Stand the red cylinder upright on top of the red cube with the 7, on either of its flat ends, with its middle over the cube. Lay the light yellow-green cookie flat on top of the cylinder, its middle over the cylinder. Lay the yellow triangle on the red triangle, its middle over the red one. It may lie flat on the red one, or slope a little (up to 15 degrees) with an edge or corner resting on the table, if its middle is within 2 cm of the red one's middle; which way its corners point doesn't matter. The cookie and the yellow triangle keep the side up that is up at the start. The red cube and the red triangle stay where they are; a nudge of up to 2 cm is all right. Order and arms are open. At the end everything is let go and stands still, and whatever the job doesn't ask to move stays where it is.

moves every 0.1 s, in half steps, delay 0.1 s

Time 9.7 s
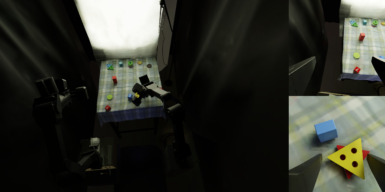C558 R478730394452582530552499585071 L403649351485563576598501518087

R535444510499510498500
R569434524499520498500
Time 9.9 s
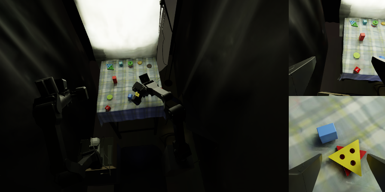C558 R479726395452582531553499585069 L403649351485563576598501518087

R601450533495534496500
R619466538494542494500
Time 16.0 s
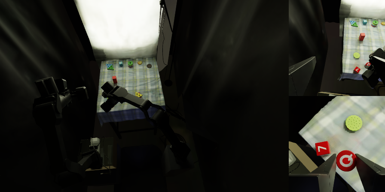C558 R437717375462587533565499576025 L403649351485563576598501518087

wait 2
R484500494
R465500487
R453502483498498501490
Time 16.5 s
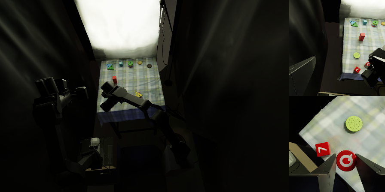C558 R434717374462586533565499576025 L403649351485563576598501518087

R452506482
R461510485
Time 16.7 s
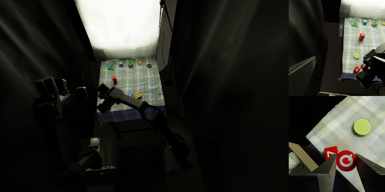C558 R429718372462587532564500576025 L403649351485563576598501518087

R469514489
R481520493
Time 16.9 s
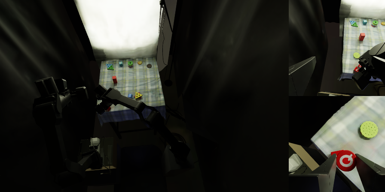C558 R427719371462587532564500576025 L403649351485563576598501518087

R489520498
R496518501
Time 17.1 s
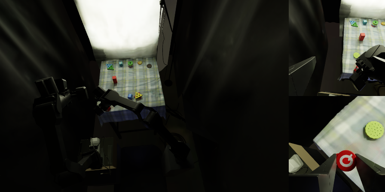C558 R425721371462587532564500576025 L403649351485563576598501518087

R498514501
R500506500
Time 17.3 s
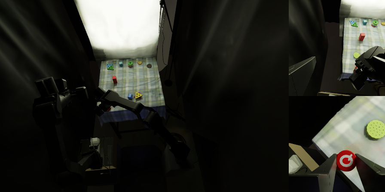C558 R425722371462587532564500576025 L403649351485563576598501518087

hold
hold
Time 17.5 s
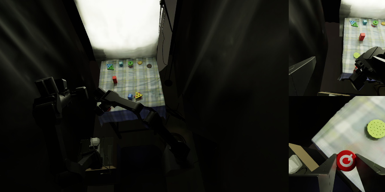C558 R425723371462587532564500576025 L403649351485563576598501518087

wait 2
R500500500500500500533 L498502501500498500480
R500498500500500500533 L500502500500498500480
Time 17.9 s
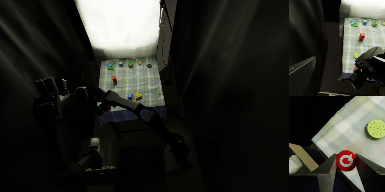C558 R425723371462587532564500576026 L403649352485563576598500518074

R500482500500500500530 L500500500500500500493
R500462500500500500508 L500498500503500501509
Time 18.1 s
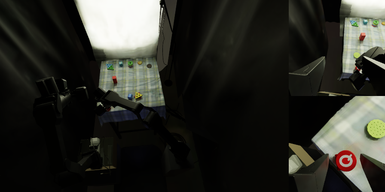C558 R425722371462587532564500576060 L403650352485563576598501519069

R512432499
R526412499
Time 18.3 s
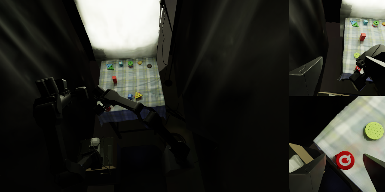C558 R425716371462587532565500576056 L403650352485563576598501519065

R567420499500506500500
R601438500500512500500
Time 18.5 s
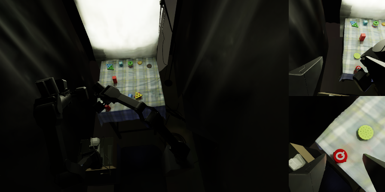C558 R429709371462587533565500576056 L403650352485563577598501519065

R623464500500516500500
R627476500500518500500
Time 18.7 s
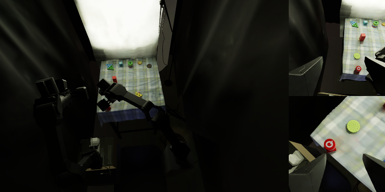C558 R440703371464587534569500573056 L403650352485562577598501519065

R629484498500520500500 L506510513497502499500
R629488498499522498500 L514522524
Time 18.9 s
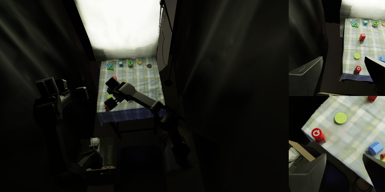C558 R453701371466587536573500568056 L403650352485562577598501519065

R630490500499522498500 L521552546492502498500
R628490501500522500500 L527572562491502497500
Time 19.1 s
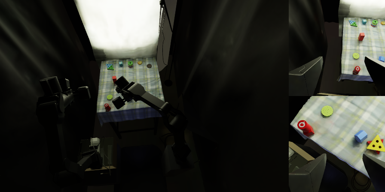C558 R469699371470587539580500560056 L406654356486564576598501518065

R630490500500520500500 L530594571486502497500
R628488501500520500500 L532602573484502498500
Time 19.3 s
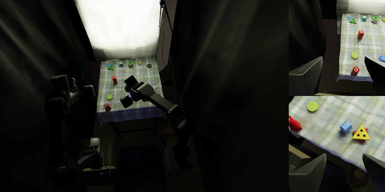C558 R479698371473587541583500555056 L408661361487567573599500517065

R610490499500514500500 L529608572482504498500
R594492497502510499500 L529610572482504498500
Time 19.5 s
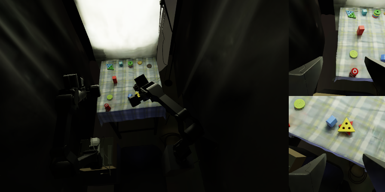C558 R494696371476587544588500548056 L412674370489572569599501516065

R567496496499506498500 L528612568481504496500
R548496500 L530612567481504496500
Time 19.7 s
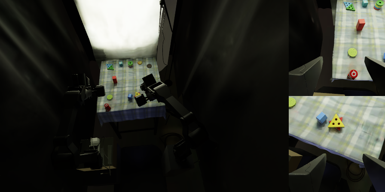C558 R502695371478587544589499546056 L415685377490576564599501514065

R521498498 L529612565482504498500
R507500500 L529614562482504498500
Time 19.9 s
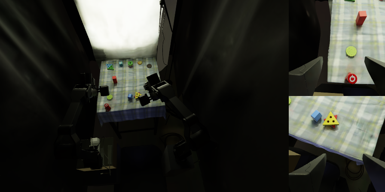C558 R504695371477587544589500546056 L417694382491579560599501513065

L528614560483504497500
L523614559486502497500
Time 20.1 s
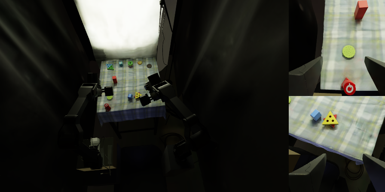C558 R504695371477587544589500547056 L420705387493583555599501511065

L520600549492502498500
L518586538494502499500
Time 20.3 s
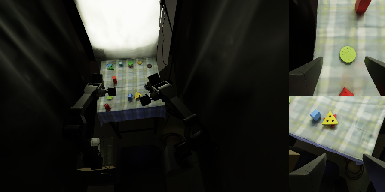C558 R504695371477587544589500546056 L423719394494586551599501511065

L511560524
L506542516
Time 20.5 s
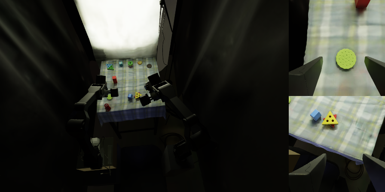C558 R504695371477587544589500546056 L424724396494586550599500510065

L503518508
L501508502
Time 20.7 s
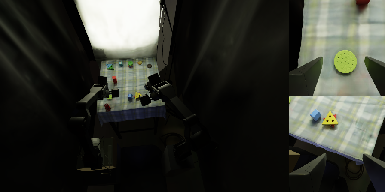C558 R504695371477587544589500546056 L424728397495586550599500510065

hold
hold
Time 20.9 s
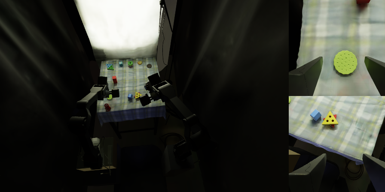C558 R504695371477587544589500546056 L424728397495587550599500510065

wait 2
L504512499
L510522501
L510528501
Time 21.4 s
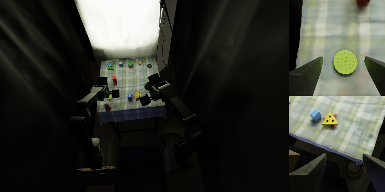C558 R504695371477587544589500546056 L425729397495586550599500510065

L503528501
L500520500
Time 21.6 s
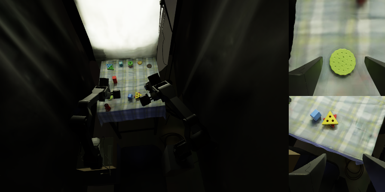C558 R504695371477587544589500546056 L426732397495586550600500510065

L500514500
L500506500
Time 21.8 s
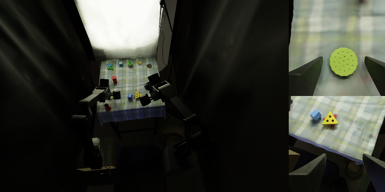C558 R504695371477587544589500546056 L426734397495587550599500510065

L500504500
hold
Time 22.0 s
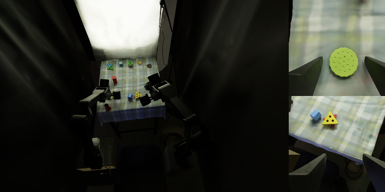C558 R504695371477587544589500546056 L426734397495586550599500510065

hold
hold
L500498500500500500460
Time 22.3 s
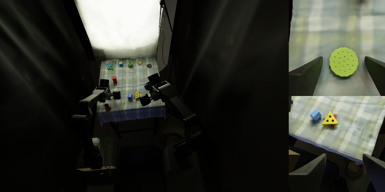C558 R504695371477587544589500546056 L426734397495586550599500510065

L500498500500500500460
L498500501500500500460
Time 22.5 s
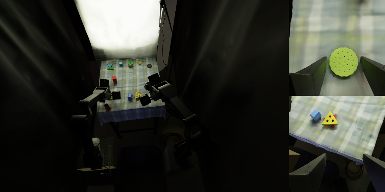C558 R504695371477587544589500546056 L426734397495587550599500510039

L500498500500500500462
L500500500498500501463
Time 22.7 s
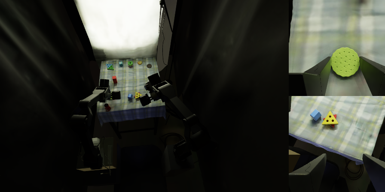C558 R504695371477587544589500546056 L426734397495586550599500510039

L500500500500500500463
L499478498
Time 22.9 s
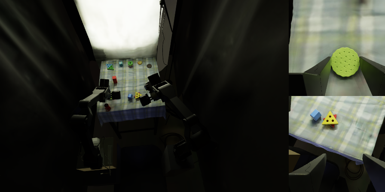C558 R504695371477587544589500546056 L426734397495587550599500510039

L502458496
L502418484
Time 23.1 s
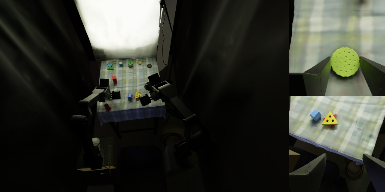C558 R504695371477587544589500546056 L425730397494587550599500510039

L499394469
L500408445
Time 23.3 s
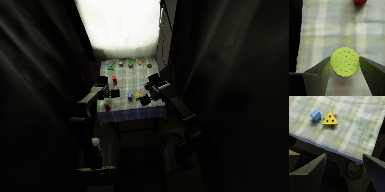C558 R504695371477587544589500546056 L426720394495587550599500510039

L500434428
L501480440
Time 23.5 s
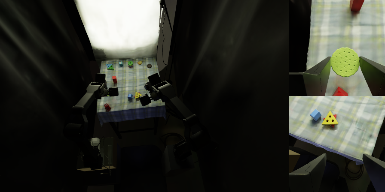C558 R504695371477587544589500546056 L425714390495586550600500510039

L498506461497500499490
L498514482
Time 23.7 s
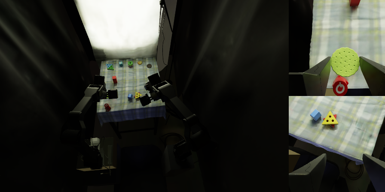C558 R504695371477587544589500546056 L426712384495587550600500510039

L500502493
hold
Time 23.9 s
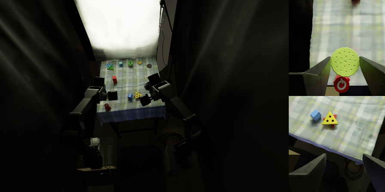C558 R504695371477587544589500546056 L425713383495587549599500510039

hold
hold
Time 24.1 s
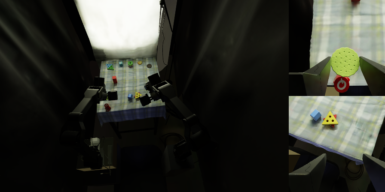C558 R504695371477587544589500546056 L425713383495587549599500510039

hold
L500500486
L499504467
L501506458
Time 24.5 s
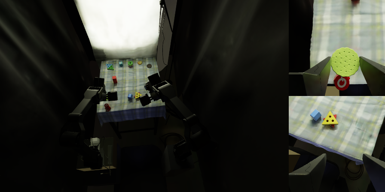C558 R504695371477587544589500546056 L425713381495587549599500510039

L501510458
L501516466
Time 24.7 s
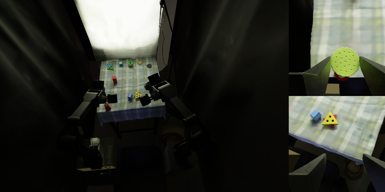C558 R504695371477587544589500546056 L426714375495587549600500510039

L499520474
L500522486
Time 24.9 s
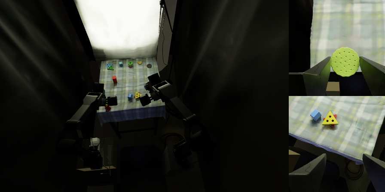C558 R504695371477587544589500546056 L426716373495587549600500510039

L501520494
L500514500
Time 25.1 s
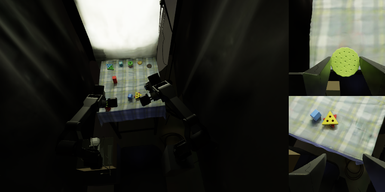C558 R504695371477587544589500546056 L426718372495587549600500510039

L500510500
L500506500
